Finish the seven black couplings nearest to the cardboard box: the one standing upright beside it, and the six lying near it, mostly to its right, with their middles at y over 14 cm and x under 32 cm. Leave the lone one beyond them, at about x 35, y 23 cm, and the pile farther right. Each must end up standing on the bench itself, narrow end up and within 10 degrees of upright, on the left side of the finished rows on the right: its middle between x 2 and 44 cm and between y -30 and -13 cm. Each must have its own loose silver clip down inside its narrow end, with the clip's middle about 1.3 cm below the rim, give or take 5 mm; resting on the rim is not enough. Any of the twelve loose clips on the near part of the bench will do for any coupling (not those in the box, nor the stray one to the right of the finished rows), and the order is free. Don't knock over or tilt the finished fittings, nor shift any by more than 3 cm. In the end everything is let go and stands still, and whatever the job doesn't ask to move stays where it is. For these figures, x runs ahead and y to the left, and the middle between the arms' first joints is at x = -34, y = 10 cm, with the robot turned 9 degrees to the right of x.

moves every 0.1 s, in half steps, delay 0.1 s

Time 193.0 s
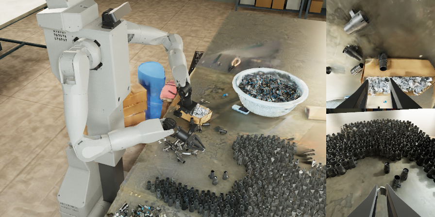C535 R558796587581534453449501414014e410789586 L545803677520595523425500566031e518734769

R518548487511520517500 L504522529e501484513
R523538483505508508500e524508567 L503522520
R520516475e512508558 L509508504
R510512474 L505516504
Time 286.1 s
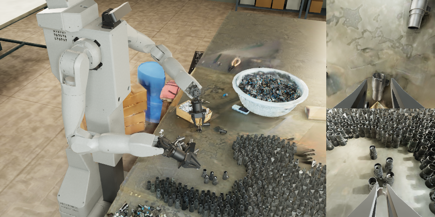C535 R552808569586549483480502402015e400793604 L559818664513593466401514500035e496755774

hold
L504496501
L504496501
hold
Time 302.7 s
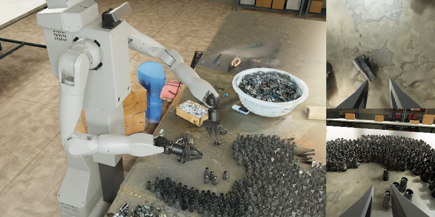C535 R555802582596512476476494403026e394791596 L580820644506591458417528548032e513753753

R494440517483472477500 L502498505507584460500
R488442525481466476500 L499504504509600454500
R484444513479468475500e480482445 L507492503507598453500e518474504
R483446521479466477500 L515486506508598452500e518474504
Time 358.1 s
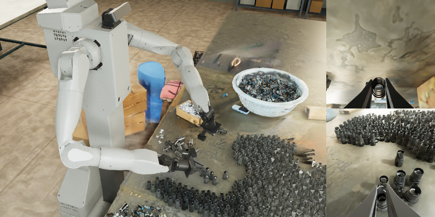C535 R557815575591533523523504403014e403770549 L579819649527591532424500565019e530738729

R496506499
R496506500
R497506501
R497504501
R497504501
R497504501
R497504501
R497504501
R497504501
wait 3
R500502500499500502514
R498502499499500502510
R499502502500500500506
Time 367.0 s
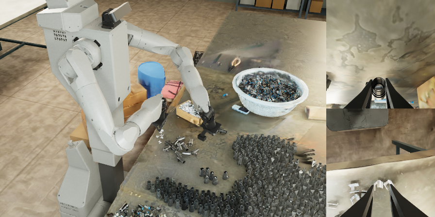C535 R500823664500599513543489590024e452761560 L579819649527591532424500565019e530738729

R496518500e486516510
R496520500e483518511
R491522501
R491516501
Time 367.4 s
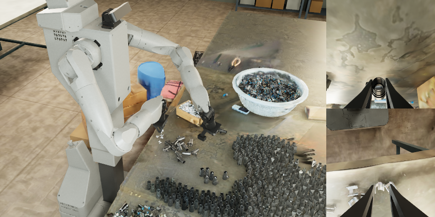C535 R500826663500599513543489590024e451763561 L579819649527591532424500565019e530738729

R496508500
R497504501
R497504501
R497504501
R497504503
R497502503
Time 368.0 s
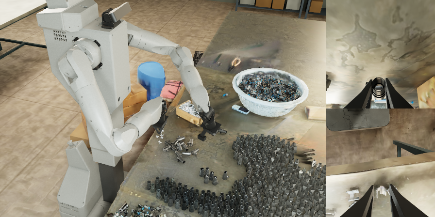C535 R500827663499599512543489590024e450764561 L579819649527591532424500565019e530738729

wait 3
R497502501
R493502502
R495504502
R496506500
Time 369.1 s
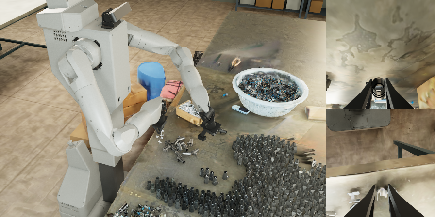C535 R499827663499599511543490590019e450764561 L579819649527591532424500565019e530738729

R498504506502500501494
R498504506502500501495
R497504503
R497504501
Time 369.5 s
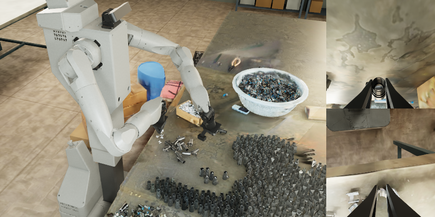C535 R499828664499599512543490590014e450764561 L579819649527591532424500565019e530738729

R497504501500500500507
R497488501
R497472501
R497460501e501496496
R501452496e507492494
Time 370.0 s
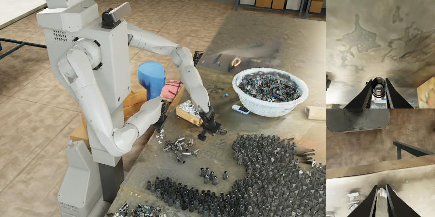C535 R498826664498599512543490590014e450764561 L579819649527591532424500565019e530738729

R508466497
R504482495
R503492493
R505492491
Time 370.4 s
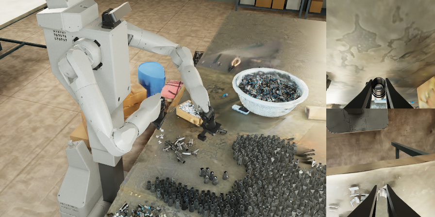C535 R498822665498599513542489590014e450764561 L579819649527591532424500565019e530738729

R505492491
R505490491
R507492494
R503494497
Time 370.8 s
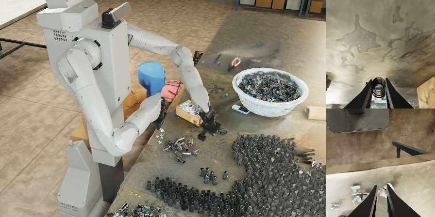C535 R498822664498599512542490590014e450763561 L579819649527591532424500565019e530738729

hold
hold
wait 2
R504478495513504501500 L495474490
R509454488527510502500 L493446480
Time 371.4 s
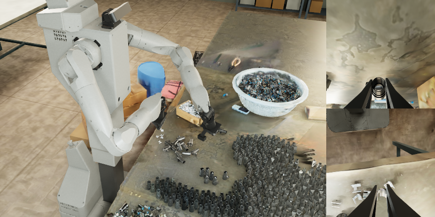C535 R498820665498599514543488590014e450763559 L578819649527591533424499565019e531738730

R511444476534514500500 L493426467482500502500
R506450468533516502500 L499422463465500502500
R499456470533516504500 L495434468460496504500
R498456471533516502500 L490450477464494506500
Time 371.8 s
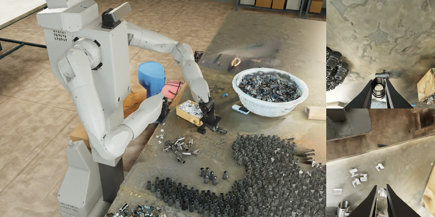C535 R503808661502593537551468579014e442760550 L577803640526595517424509565019e532735733

R499460463533518502500 L475474465465494508500
R494464453533520502500 L465484452463494507500
R489476444533520504500 L468490443463490507500
R484484440533520504500 L465496440463490507500
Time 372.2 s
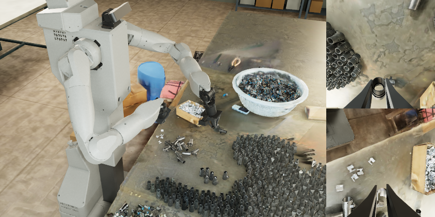C535 R504798655508581558561449561014e429757540 L575795632523597493420523556019e528738739

R482492435531520503500 L468500439463488507500
R481496433531522503500 L466506438463486507500
R479502432531524503500e398474466 L460512436465486508500e445580481
R478508434529524502500e401472473 L459516433467486509500e438586472
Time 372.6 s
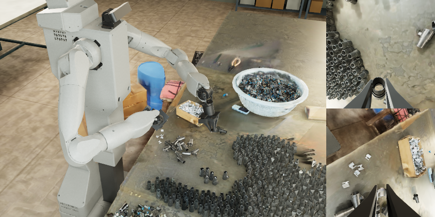C535 R503793643518565574568437538014e411751532 L572792620522593470415534540019e522749738

R473512436531524503500 L458516431464482510500
R471516436530524505500 L456518430464480510500
R478516438524522505500 L455518432466480511500
R484514447519518505500 L459514433467480509500
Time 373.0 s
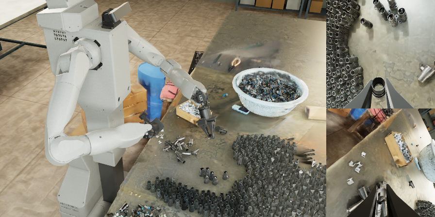C535 R500792631531547582572432512014e395745527 L568793608525583451410538519019e510763732

R485510456518516503500 L462510432469478510500
R486506458518518503500 L459512433470478512500e405574434
R484508458518518503500 L460512431470476512500e396570424
R484510453516518502500 L459512427468472511500
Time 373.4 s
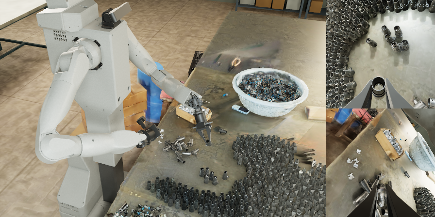C535 R499792623542536584573432493014e387739524 L564792596531572438407536496019e496776722

R485512456516518504500 L455518427472472513500
R484510458518518504500 L457520428474472513500
R486508458518520503500 L460520429474472513500
R487508456516520502500 L464518431474470513500e384524400
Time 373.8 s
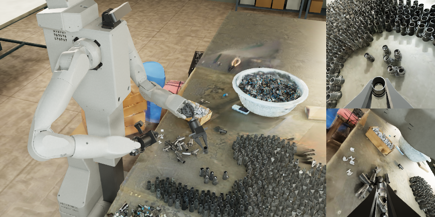C535 R497792614552525581571434475014e381734523 L559794584541562433409528471019e476785707

R485508456516518504500 L467526434475468514500e386512399
R485508456516518504500 L465532433477466517500e390502401
R491508473509512504500e480494503 L469526452484478513500e433500438
R493508491e488502504 L475516471491492507500e477500481
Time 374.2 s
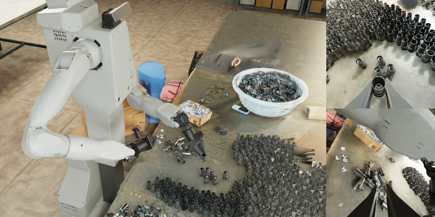C535 R496792606562518576567439459014e376731522 L556798574550556434415516449019e460788692

R490506486508510501500 L489528479491484507500
R489508489508508501500e489496500 L508520495495484502500e488498487
R489508496e494498500 L498514493497492503500e504500500
R494508498e498498499 L480506486e521502519
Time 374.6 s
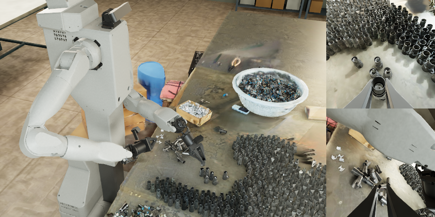C535 R495792604566515574565440453014e374730522 L554801571554554436420511441019e455787687

R494502483507508503500 L500520489494484504500
R496502483508508501500e492492499 L512516496494482504500e492498486
R493506489e494496500 L496510488496492505500e507498498
R494508498e497500501 L478506485499506504500e521502519
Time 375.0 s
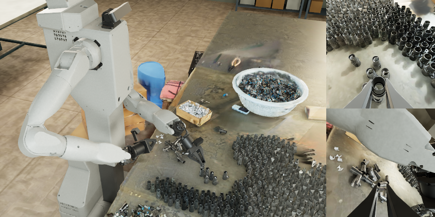C535 R495792601569513572564443449014e373729522 L554804569557554438424507436019e455787686

R495504502e497500501 L504504506e525502520
R495502485506508502500 L516522502495482502500
R495502485506508502500e492492499 L510522497495484502500e497498490
R490504475509512504500 L478540473491482512500e480494473
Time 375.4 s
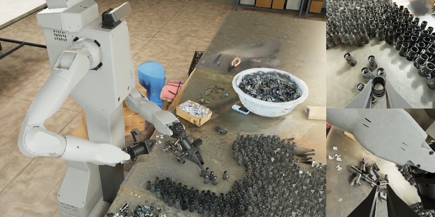C535 R495792600570512570563444446014e373728522 L556805569560553440427505432019e457787688

R490502464512518502500 L465556463494492511500
R491506473508514501500 L487540482498494506500
R491510490 L490516492
R496504500
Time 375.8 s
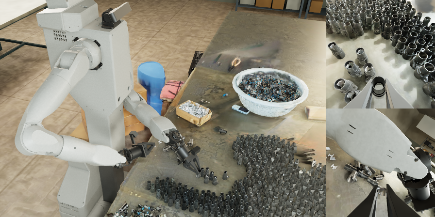C535 R494792595576509564558448438014e371726521 L551813564560554442431499428019e454786683

hold
hold
hold
hold
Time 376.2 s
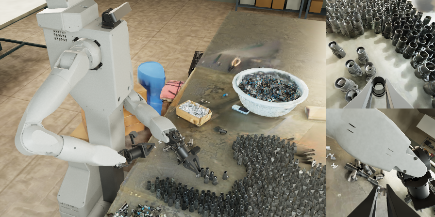C535 R494792594576509564558448438014e371726521 L551813564561554442431500428019e454787684

hold
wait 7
L488502515502514501500
L477506528504528501500
L481520538506532502500
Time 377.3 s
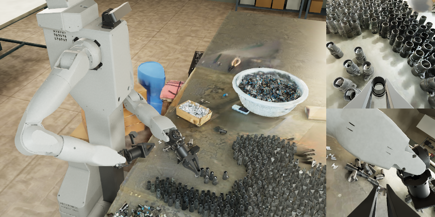C535 R493793595576509564558448438014e371726522 L548813564556554437426498433019e456787687

L491534540508530501500e563506582
L501534526506516500500e549500553
L510530514503506497500
L504514500
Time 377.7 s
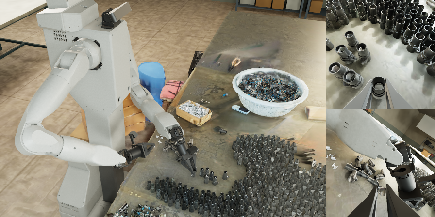C535 R493793595576509564558448438014e371726522 L546819571544558431416500446019e464789700

L498504495
R518498498506512502500 L497500497500500500514
R536498496509526504500 L499498497500500500512
R546502498512534507500 L497500497500500500508
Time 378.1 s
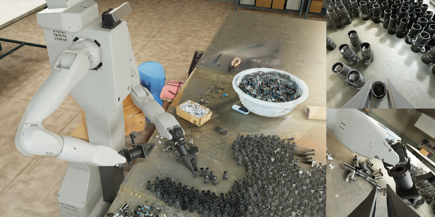C535 R496793593580508560555449434014e371727522 L547820571545557431416500445026e464789700

R545504504514534508500
R548506503514536508500 L492478514502502501500e510500523
R549506501515536506500 L486456531e511504538
R541504505513530505500 L497452554504504501500
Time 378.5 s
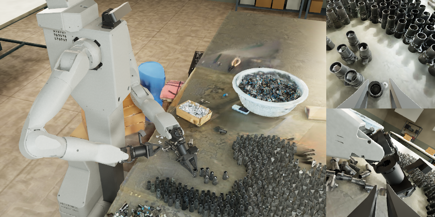C535 R505793592592508538538458418014e372735526 L545817571544558431416499446030e465789702

R535506505511524506500 L517464573506504502500
R532504501511522506500 L523476581506504500500
R532504499509522505500 L522484583508504501500
R532504501509522505500e505548532 L517488579507504503500
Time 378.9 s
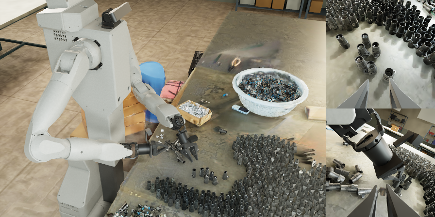C535 R512795592597509521523465409014e374744531 L547809582541560431414501449030e468789712

R530504505511522506500e506550534 L518484577506506502500
R519504505509516504500 L516488555
R519506507507514505500 L519492558506502502500
R523508500509518505500 L517488562506504502500e534482562
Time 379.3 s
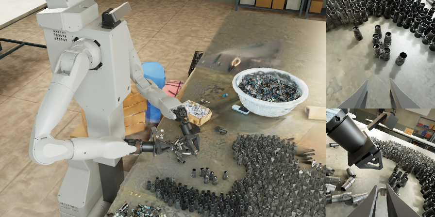C535 R517795592599511508511471405014e375753536 L550806595538562432412501452030e472787724

R530506499511522506500 L517482573506506502500e541476578
R524502505507514505500 L523490562507504498500
R525502503507514505500 L529484560507502498500
R530504494508520507500 L520480561506504502500
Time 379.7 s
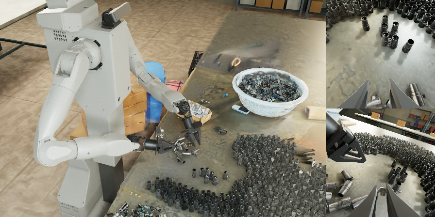C535 R521797592599514497501476403014e377759542 L552804607535566433411500454030e477784735

R535502492509524505500 L518478567506506502500
R542502503512526507500 L524484578507504503500e541460578
R545506500514530509500 L531482582508504501500e546452582
R535502503511520506500e516554566 L529484560507502498500
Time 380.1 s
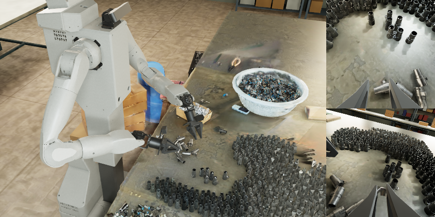C535 R527798590596521481484482403014e381767549 L554801618530568433409498458030e482780745

R537500503511520506500e517560579 L520488548505502498500
R537512499513528511500 L511488538504504501500
R541526505518532515500 L501492526e528468538
R551512511518532513500e549572632 L507498520e528470532
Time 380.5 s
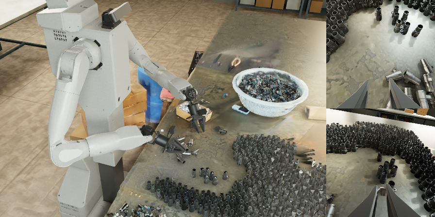C535 R534799588589528465467487406014e386778563 L558798626528570435408499460030e486774754

R550504491514526509500e541560624 L508496507
R542512480512524509500e533548617 L509494504
R523522490510516508500e517536596 L506496502
R511530493506506507500e504522568 L504496501e522478515
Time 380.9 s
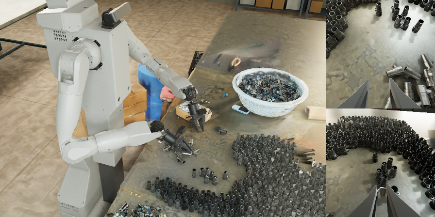C535 R542799585582535454454492412014e393787580 L557799628527572436408499460030e490771757

R507524494 Le527474519
R502516490 L507496505
R501510479e495506526 L511494506
R504508484e495508535 L496504500
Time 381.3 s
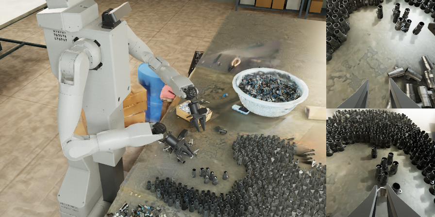C535 R544803584580537454453493412014e394789588 L559797628529571435408500460030e493768759

R502512490 L490508498e526472516
R500516506 L496506500e531468520
R502510494 L507494505
R502508488e498506523 L522482504498496495500
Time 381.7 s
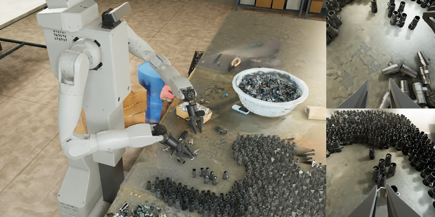C535 R544804582580537454453493412014e393790592 L556800628526572436408499461030e495766761

R504510484e498506527
R500510494 L484514496e519478512
R500510511 L487514499e517480511
R500506504 L503500503
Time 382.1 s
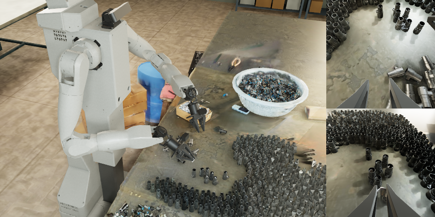C535 R545805579580537453452493412014e393791594 L556799628527571435408499460030e497764761

L518484503
hold
L490510498
L492508499
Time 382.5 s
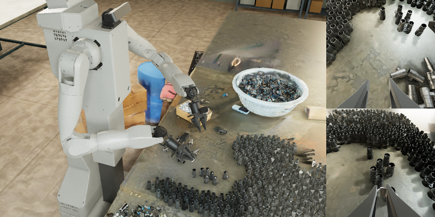C535 R545805580580537453453493412014e393791595 L560797628529570435409501460030e498762762

hold
hold
hold
hold
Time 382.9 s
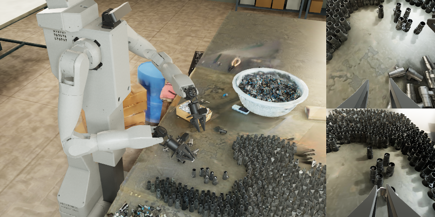C535 R545806580580537454453492412014e393791595 L559798628529571436408500460030e498762762

hold
R500504494503502499500
R502510488
R502514484505502498500
R503516486505502498500
R504512484505502498500e501504515
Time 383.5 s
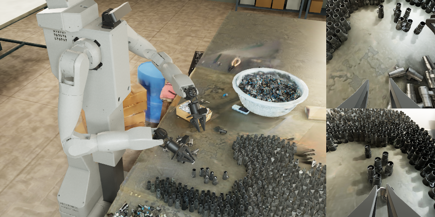C535 R545808577580538454452495412014e393791595 L559798628529571436408500460030e498762762

R503512486505502498500e502504518
R502512490505504498500
R500514494505502498500
R502512494
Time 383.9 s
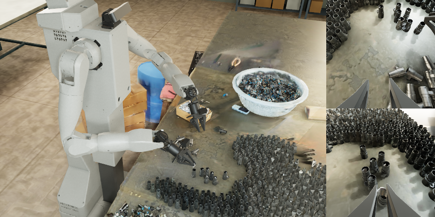C535 R546810574580538454450498413014e394791597 L559798628529571436408500460030e498762762

R504508491
R505508491
R507506492
R507502494
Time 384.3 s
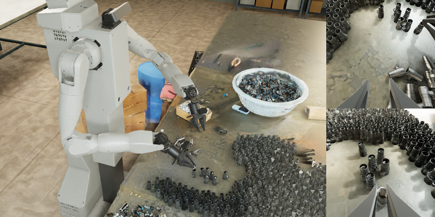C535 R546813573580539454450499413014e394791597 L559798628529571436408500460030e498762762

R506496496
R504494500
R502496501
R502496501
